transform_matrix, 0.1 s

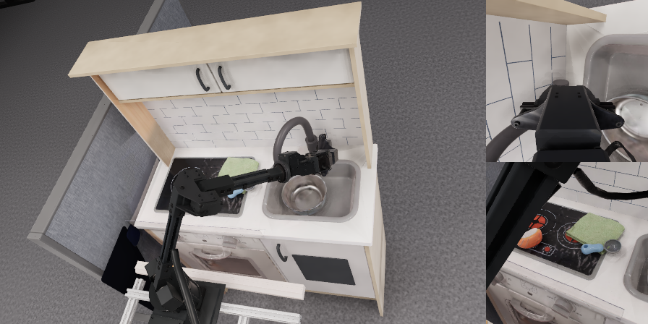R 411 -284 63, 70 3 -71, -71 -5 -70, 27. Camera -183 -507 896, 51 41 -76, 25 -91 -32
matrix: 0.052 -0.710 0.702 0.411 -0.999 -0.047 0.027 -0.284 0.013 -0.702 -0.712 0.063; gripper: 0.027

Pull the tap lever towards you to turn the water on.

matrix: 0.035 -0.707 0.707 0.402 -0.999 -0.039 0.010 -0.288 0.020 -0.707 -0.707 0.056; gripper: 0.026
